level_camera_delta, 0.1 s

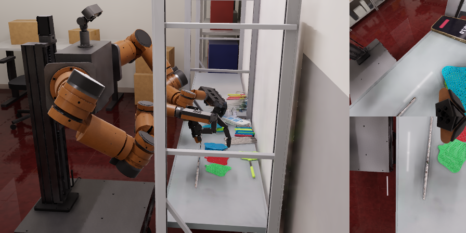R 140 708 1613, -1 100 0, -70 -1 71, 112, tips -94 -58 161, -150 -178 145, -125 -198 142, -37 -90 43, -19 -109 35. L 200 789 2136, -34 94 7, 14 -2 99, 118, tips -94 57 161, -154 182 142, -130 204 138, -37 90 43, -19 109 34. Camera 851, 0 34 94, 100 0 0

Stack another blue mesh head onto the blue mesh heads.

R500500500500500500499t501500500i500500500m499499500r500500500l500500500 L486525512502497506499t500500500i501499501m501499501r500500500l500500500
